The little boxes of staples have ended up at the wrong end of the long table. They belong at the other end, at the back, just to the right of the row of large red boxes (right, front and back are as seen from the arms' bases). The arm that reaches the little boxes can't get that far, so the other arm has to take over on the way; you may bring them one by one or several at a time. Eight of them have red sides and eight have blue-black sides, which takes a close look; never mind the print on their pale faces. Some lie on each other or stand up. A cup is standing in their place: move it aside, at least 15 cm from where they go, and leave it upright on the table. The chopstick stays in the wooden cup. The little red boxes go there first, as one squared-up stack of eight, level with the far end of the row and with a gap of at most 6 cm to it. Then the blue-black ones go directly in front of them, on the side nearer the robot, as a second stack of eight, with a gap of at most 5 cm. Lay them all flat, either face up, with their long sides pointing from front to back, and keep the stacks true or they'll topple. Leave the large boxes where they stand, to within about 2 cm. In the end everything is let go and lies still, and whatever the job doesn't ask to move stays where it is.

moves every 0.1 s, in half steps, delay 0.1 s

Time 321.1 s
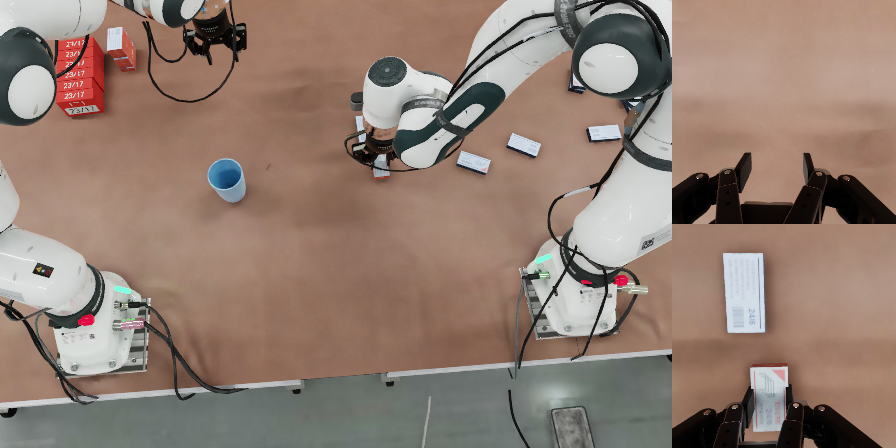C570 R523793395502600499599498514035e597641369 L430763448500600499599500513059e382640355

R498502494
R502502494
R504500496
R506500496
R506500498
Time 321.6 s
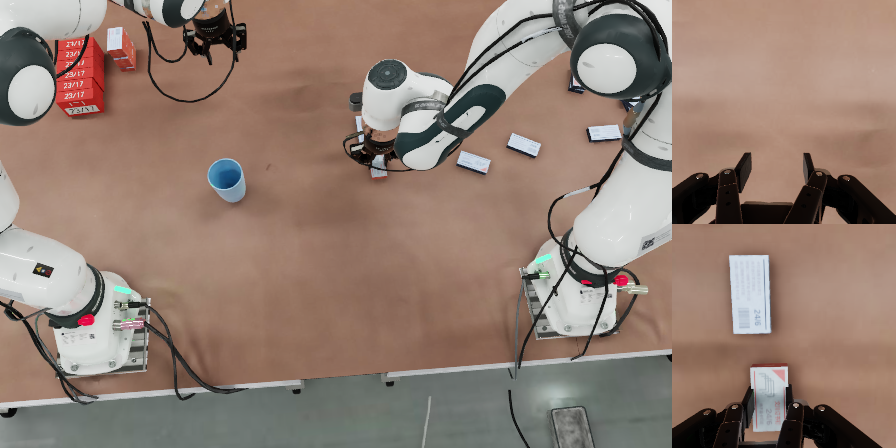C570 R522793395500600500599500513035e596641370 L430763448500600499599500513059e382640354

R506498498
R504498500
R502496500
R502496502
R502496502
R502496502
R502496502
R502496502
R502496502
R502496502
R502496502
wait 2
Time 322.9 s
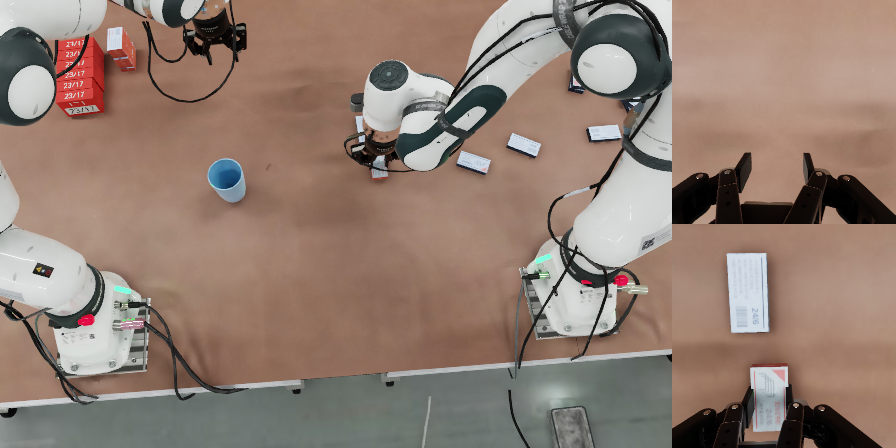C570 R522793395500600500599500513035e596641369 L430763448500600499599500513059e382640354

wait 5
R500504500
R500508500
R500508500
R498508498
R496506498498500500524 L500492502
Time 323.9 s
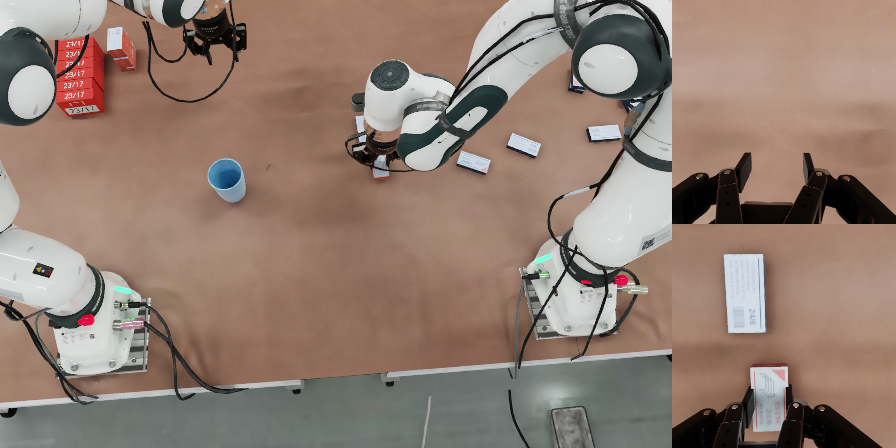C570 R523793395500600500599499513035e597641369 L430763448500600499599500513059e382640354

R496506498498500502524 L500484500
R498480498498500502524 L502482500
R500452500498500502515 L504482496
R522432504498498502500 L514484492
R546420507498494500500 L522488486
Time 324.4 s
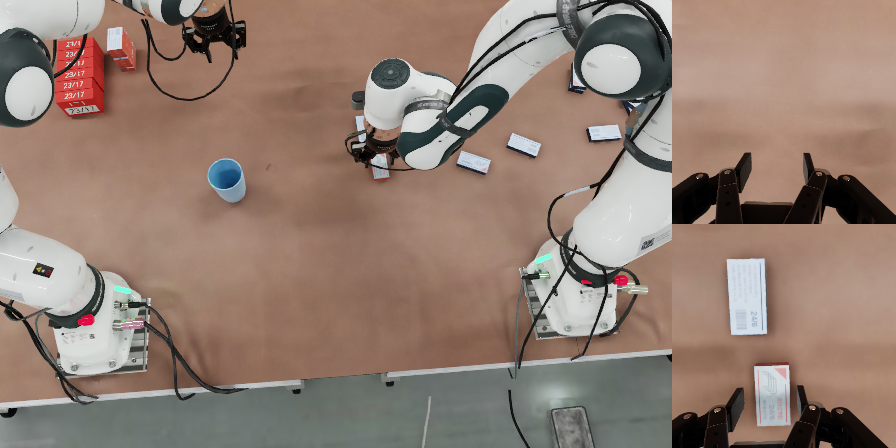C570 R522791396499600501599500512058e598639368 L430761448500600500599500513059e381640354

R568418509498490498500 L528490481
R558440505498492498500 L522494486
R564448503498490498500 L530496481
R568452503498490498500 L538498475
R574448504496488498500 L547498469
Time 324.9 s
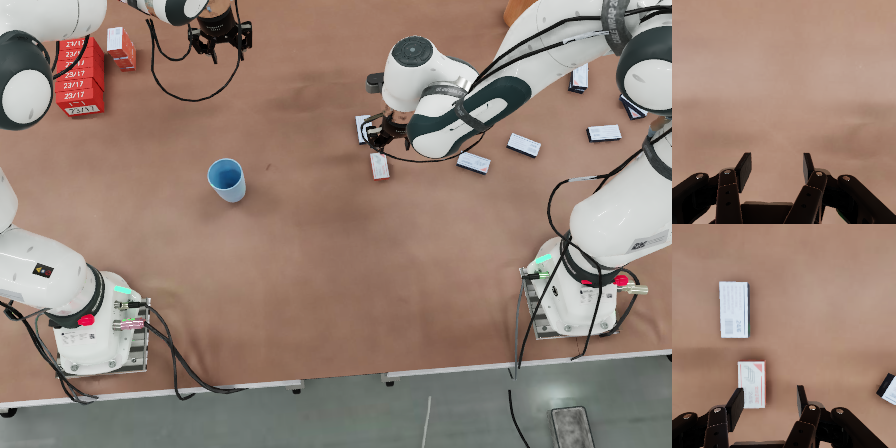C570 R532779399499600501599500516058e606632358 L435759446501600500599499513059e382639352

R584450512498488498500 L555500465
R590454516498488500500 L555500463
R586460514498488500500 L551500467
R586468512498488500500 L549504467
R586474514498488500500 L549506469
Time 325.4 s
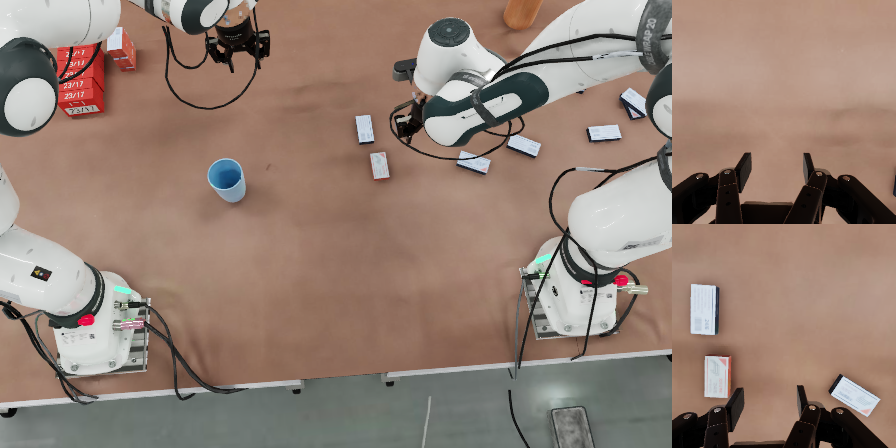C570 R546773402500600500598500521058e611627346 L444759440501600499599499513059e384639351

R582478514498488500500 L545508471
R584484518498488500500 L547512473
R586486518498488502500 L549516473
R580488516498488502500 L549518475
R582490518498488504500 L554522477
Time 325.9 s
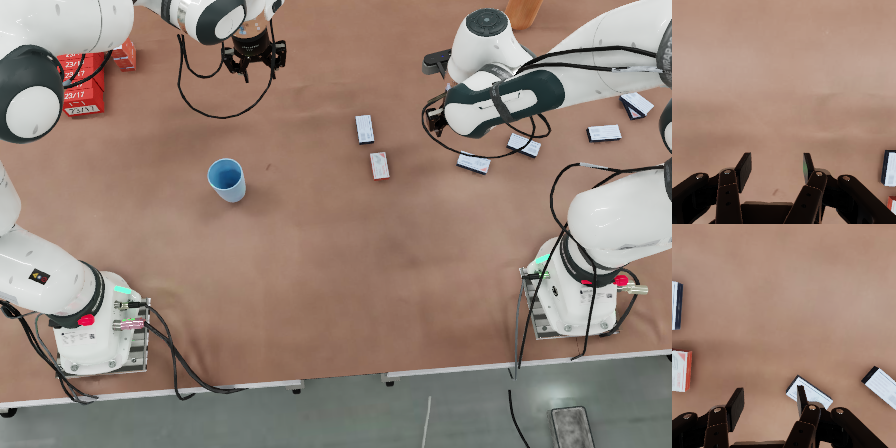C570 R565770406501600501596498528058e615625336 L454760433501600499599499513059e387639350

R582490520498488504500 L558528479
R576490520498488504500 L556530483
R578490522498488504500 L560532485
R578492522498488504500 L562534485
R576492522498488504500 L560532489
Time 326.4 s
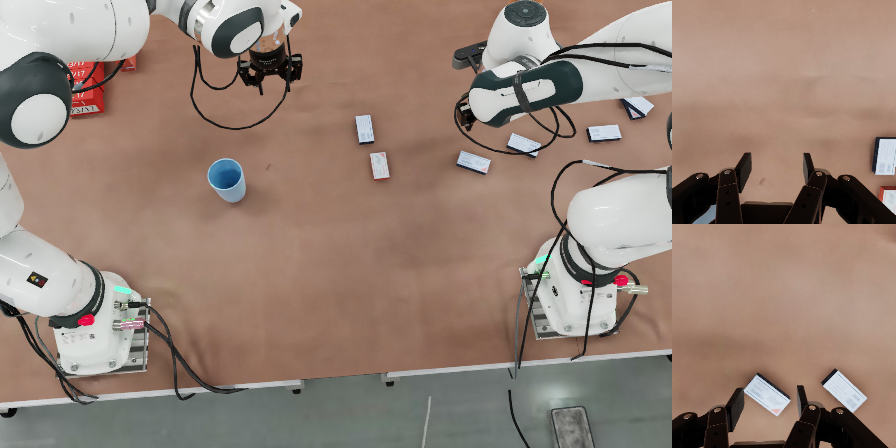C570 R581770410502600501594498534058e617624332 L463762426500600498599500513059e390640349

R578492522498488504500 L564532489
R583492524498486504500 L566532491
R579492524498486504500 L566532493
R583492524500486504500 L568532493
R587492526500486502500 L570534493
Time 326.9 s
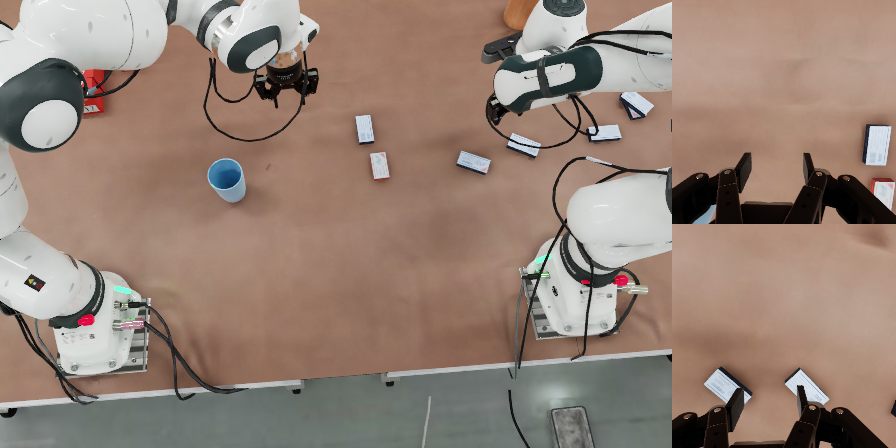C570 R596770414501600500592499539058e620624331 L470766420500600498599500513059e394641350

R585494526500486502500 L568532495
R587494528500486500500 L570534493
R591494528500486500500 L572534493
R587494528500486500500 L570534493
R589496530500484500500 L572534493
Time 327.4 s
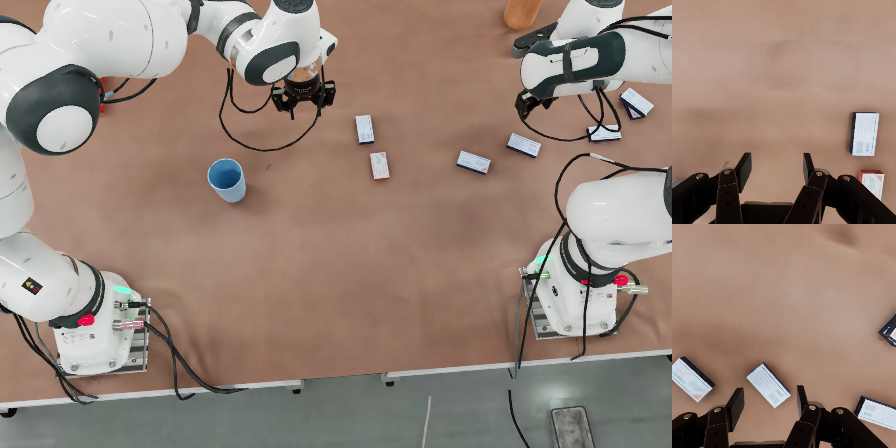C570 R614770418500600500590500545058e622624332 L480770414500600498599500513059e399645351

R589498532500484500500 L572536491
R585500534500484502500 L570534493
R587504538500486502500 L570536491
R591508544498486502500 L572536491
R587512546498486500500 L570536491
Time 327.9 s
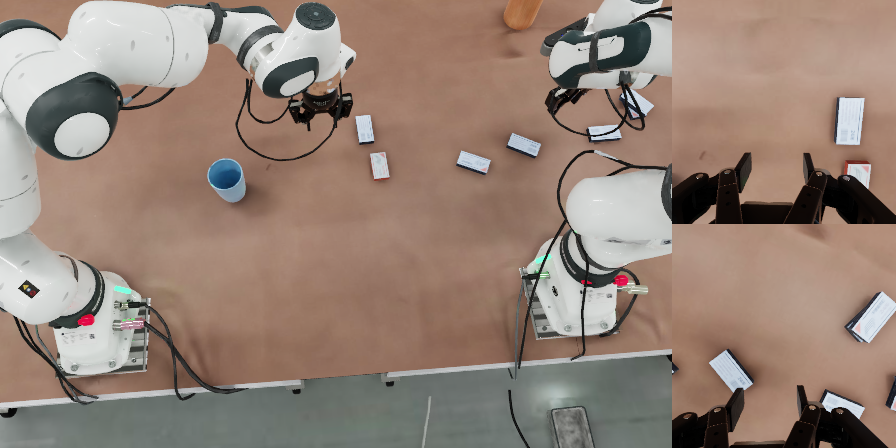C570 R630769421500600501586499550058e625624333 L490774409500600498599500513059e404648351

R591520548496484500500 L572536491
R593526548496484500500 L574536488
R589528546496486502500 L570536491
R593532548496486502500 L572536489
R597536548496484500500 L572538489
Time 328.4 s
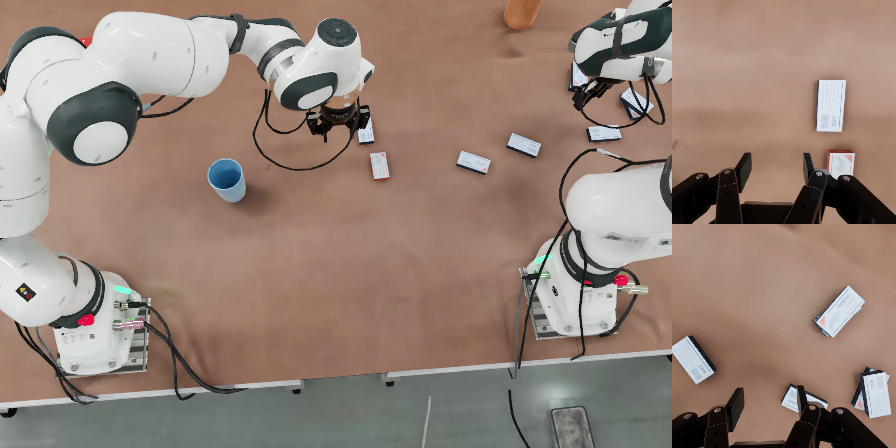C570 R646770425500600501583499556058e628624339 L499777404500600498599500513059e409652351

R593536546496484500500 L568536489
R595540546496484500500 L568538487
R597544546496486500500 L568538487
R593544546498486500500 L566536487
R595548546498486500500 L566538487
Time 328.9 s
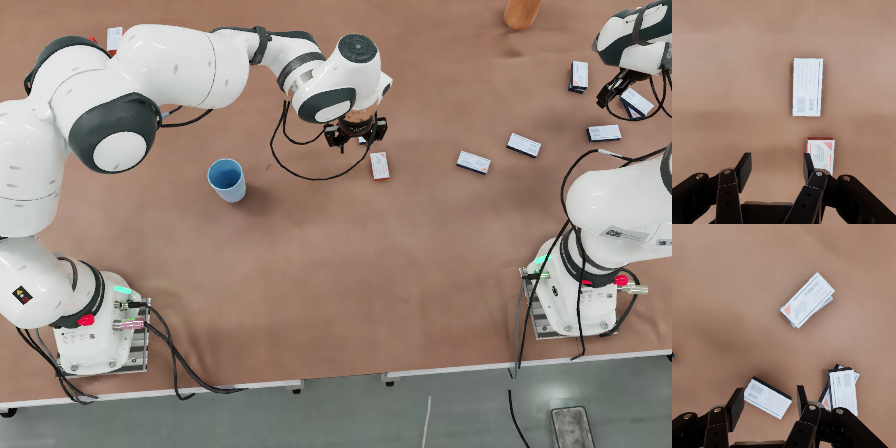C570 R661774429500600501579499561058e633626349 L509781398501600499599499513059e415657351

R595548544496486502500 L566538487
R591548542496486502500 L562538487
R567538539498490502500 L548532495
R557538537498490504500 L538530501
R547536533498492504500 L528528507
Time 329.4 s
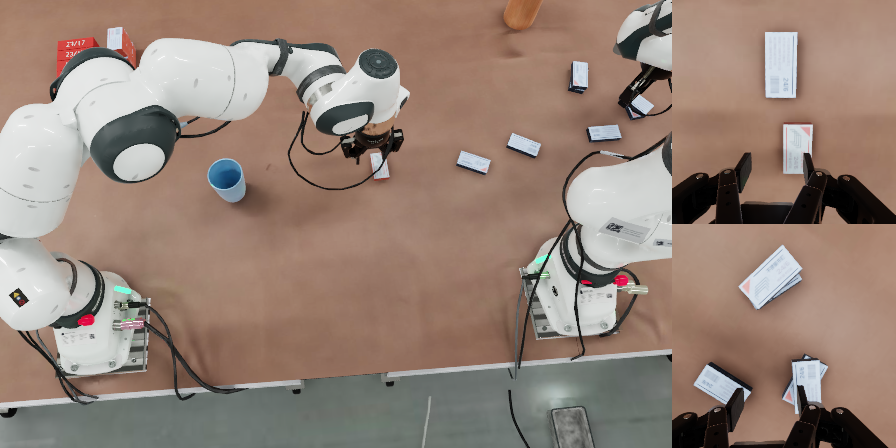C570 R676779433502600500575499566058e639630359 L518785393501600498599499513059e420663351

R543534533500492504500 L522526510
R541532531500494504500 L520524510
R537530529500494504500 L518522508
R533530527500494504500 L518522508
R529528525500494504500 L518522508
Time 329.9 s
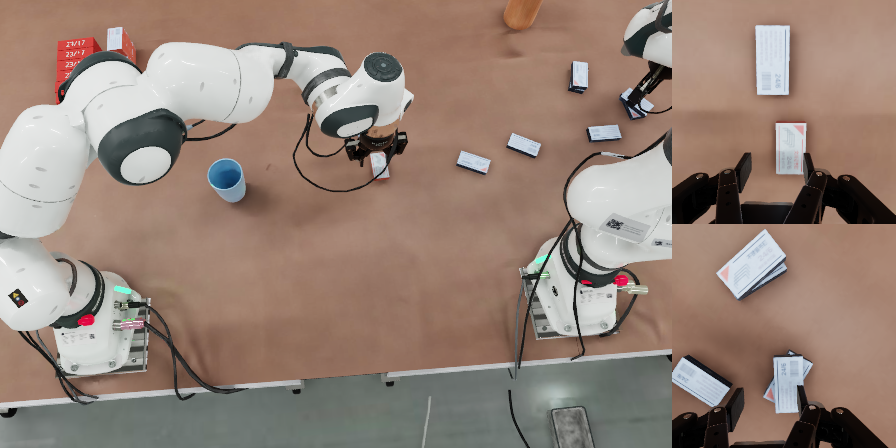C570 R682782435502600500573499568058e642632364 L520787393502600498599499513059e422665351

R522530524500496504500 L516524508
R518532522 L514526510
R516534522 L514528510
R514532522 L512526510
R512526520 L514522512
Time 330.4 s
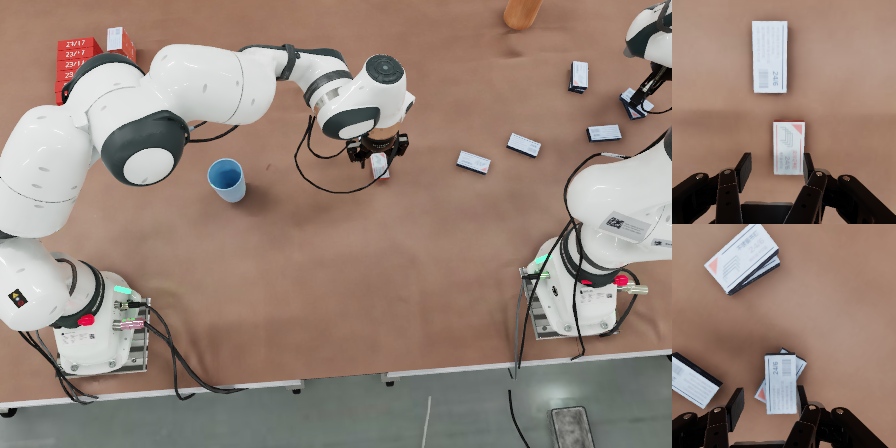C570 R685785436502600500573499569058e643634366 L520788392501600498599499513059e422666351

R510522520 L514520512
R510518520 L514518512
R510518520 L512518512
R508518518 L512518510
R508518516 L510516510
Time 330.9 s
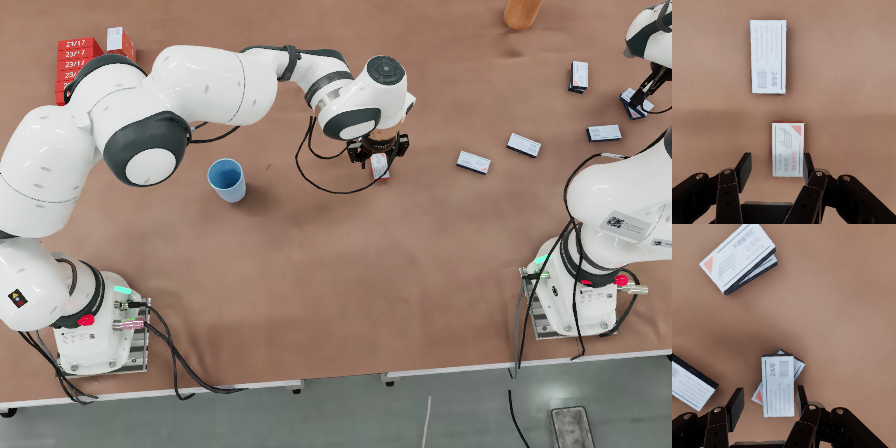C570 R685785437502600500573499569058e644634367 L521789393501600498599499513059e423667351

R506514510 L510512508
R502508506 L506504506
L502498504
R496496500 L498494502
R494494498 L496494502
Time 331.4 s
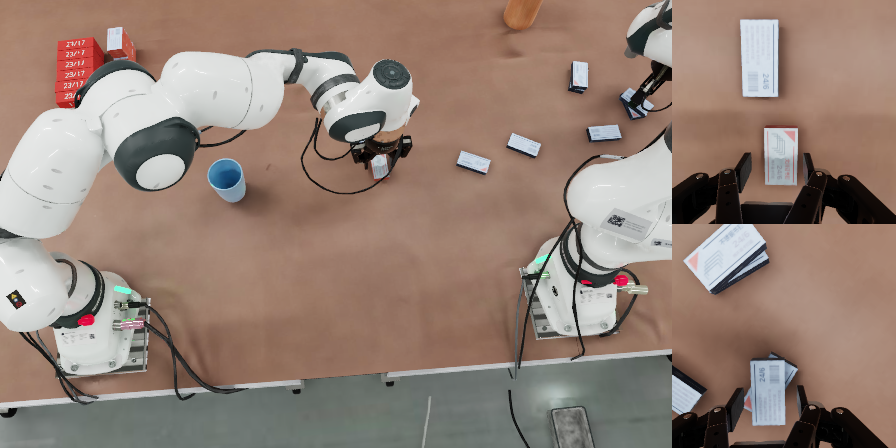C570 R687788439500600500572500570058e645637371 L523791394500600499599500513059e425670351

R494494498 L496496500
R496494496 L494496498
R496494496 L496498498
R498494496 L496498498
R498494496 L496498498
R498494496 L496498498
R496494496 L496498498
R496494496 L496498498
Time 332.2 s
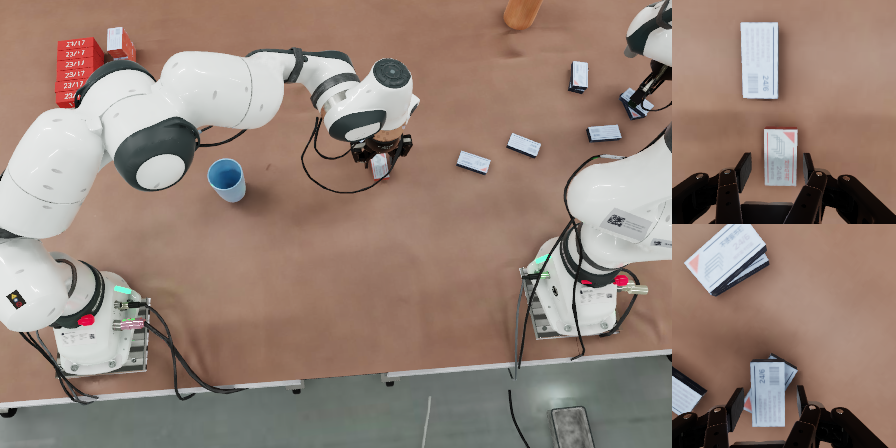C570 R687788439500600500572500570058e645637370 L523791394500600499599500513059e425670351

R496496494 L496498498
R496498494 L496498498
R498500494 L496498498
R498502494 L496498498
R498502496 L496498498
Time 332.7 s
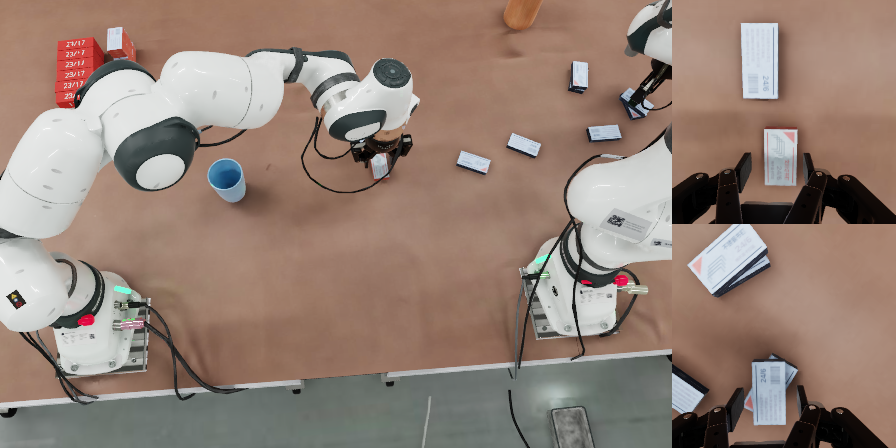C570 R686788439500600500572500570058e645636370 L523791394500600500599500513059e425670351

L496500498
L496500498
hold
hold
R502510498 L506510498
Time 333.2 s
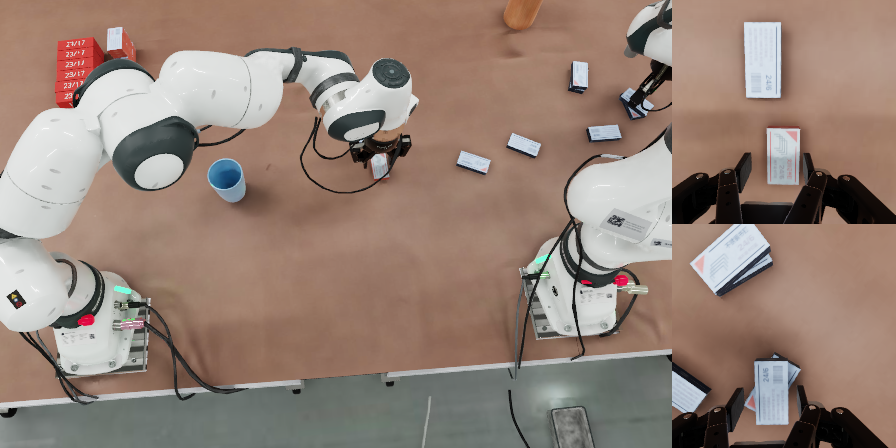C570 R686788438500600500572500570058e645636370 L522791394500600499599501513059e424670351

R502520492500504500500 L512520498
R502526494 L512526498
R504530498 L514530498
R506526504 L516528500
R506524506 L516524502
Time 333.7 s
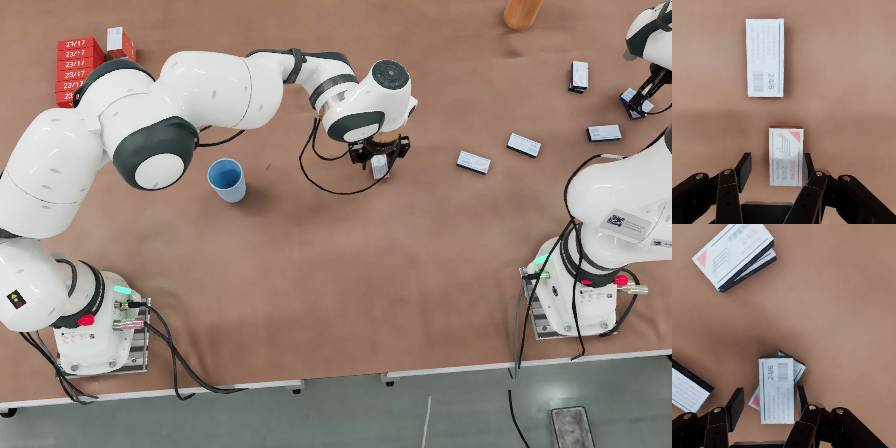C570 R686789436499600499573501569058e645636370 L521792393499600499599501513059e425670351

R506522508 L518518502
R506520510 L520516504
R506520510 L520514504
R506520510 L520514504
R506518508 L518514504
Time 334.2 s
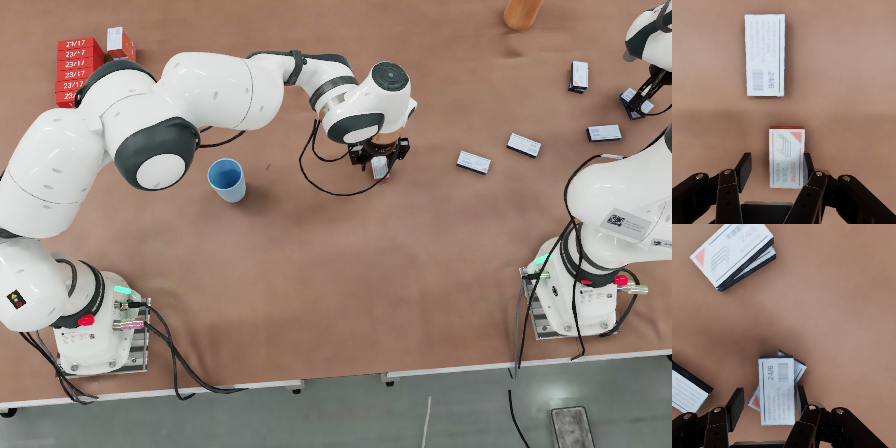C570 R686790436500600500573500569058e645637370 L521793393499600499599501513059e425671351

R504514508 L516510504
R504508508 L514506504
R504500510500500500460 L510500504502500500460
R504496508500500500460 L506498504502500500460
R502496506500500500460 L500496502502500502460
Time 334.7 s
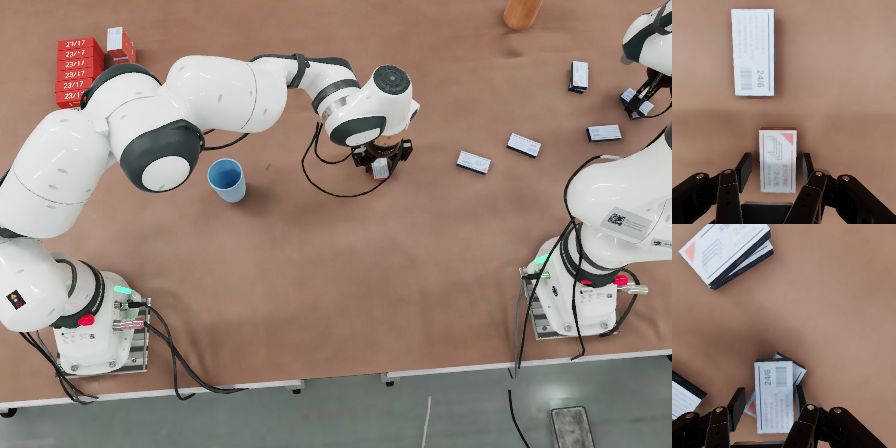C570 R686792437500600500573500569056e646638372 L523795393500600499599500512058e426673351

R500498500500500500462 L496498502500500502460
R498500498498500500466 L494498502500500502466
R498500496498500500466 L494500500500500502466
R498498496498500500466 L494498500500500502466
L496498498
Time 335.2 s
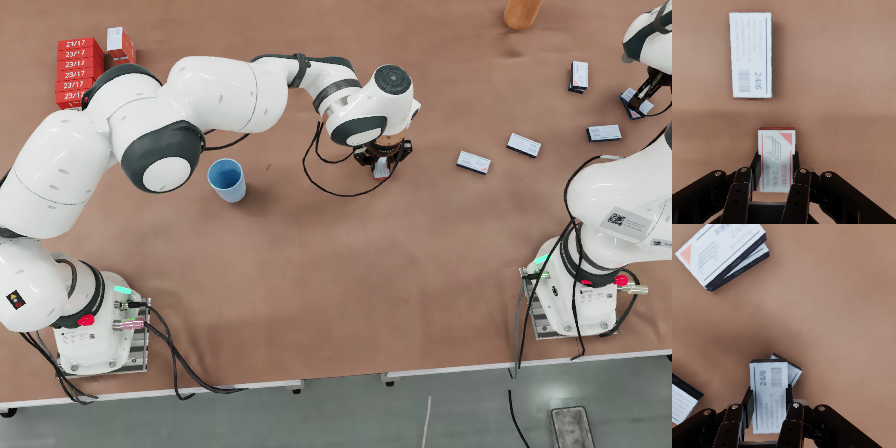C570 R687792438500600500573500569035e646638372 L524795394500600500599500512035e426673351

L496498498
hold
hold
R496476498 L492476500
R490454498 L488452504
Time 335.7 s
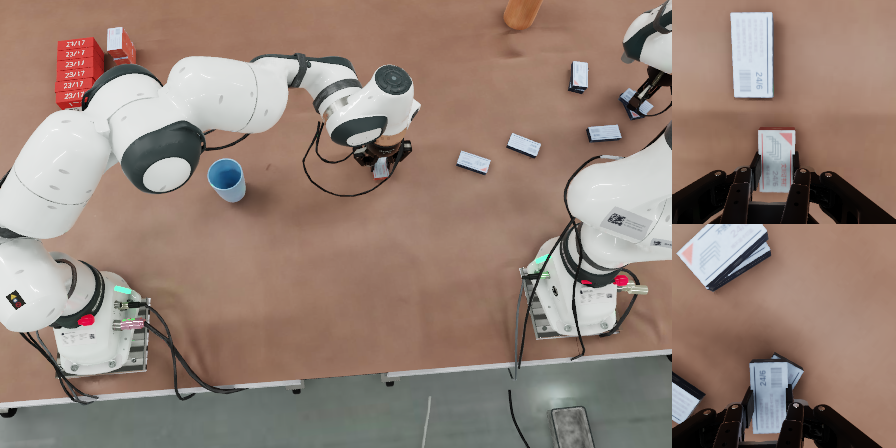C570 R686792437500600500573500569035e646638372 L524795394500600500599500512035e426673351

R458424489500506500490 L456420519
R426396478502510498490 L425396534
R411398470502510498490 L405396536
R407412458502508498490 L393408532
R413430450502506498490 L392422520494504498490
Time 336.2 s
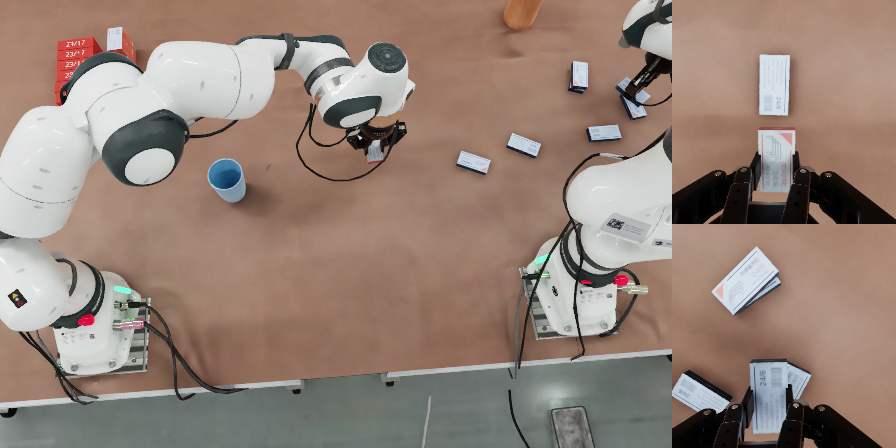C570 R678781439499600499577501564035e641633365 L518782401499600502599501514035e421665351

R437452453 L414446504494506498490
R439464455500504496490 L420456498492506498490
R437472459500504496490 L422460496492506496490
R429472459500506496490 L416458502490506496490
R437476465 L428464497490504494490
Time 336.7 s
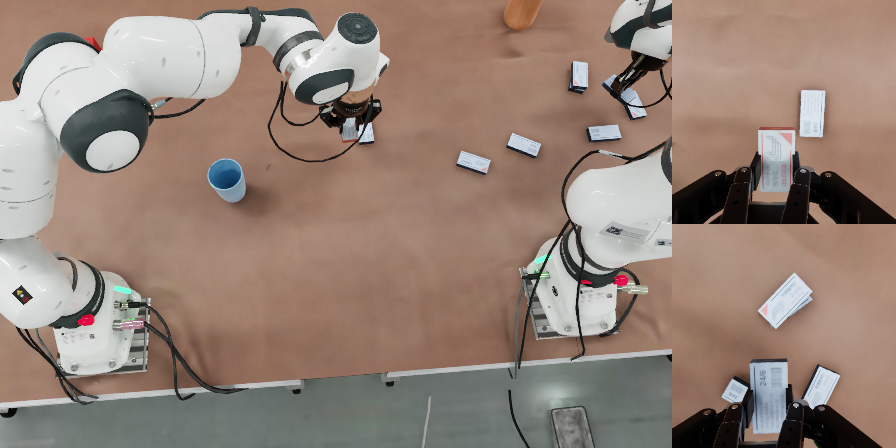C570 R665773434498600499580502560035e635627353 L503772408497600504599502514035e412654350

R435476463502504496490 L422466502490504494490
R435478461502504496490 L418470504492504494490
R429480459502506496490 L412472506492504492490
R441482463 L426478502492504492490
R439484463502504496490 L422482506494504492490
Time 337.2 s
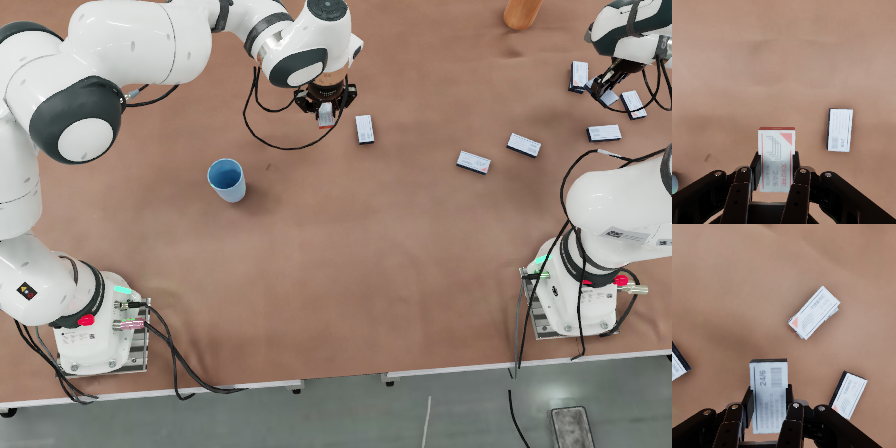C570 R653771431498600499582502557035e631626347 L489767414496600503599504514035e404647350

R437486461 L422486508494504492490
R429488459502504496490 L416490512494506490490
R439490463 L430492507494504490490
R439490463504506498490 L426494512496504490490
R437490465504506498490 L422494514496504490490
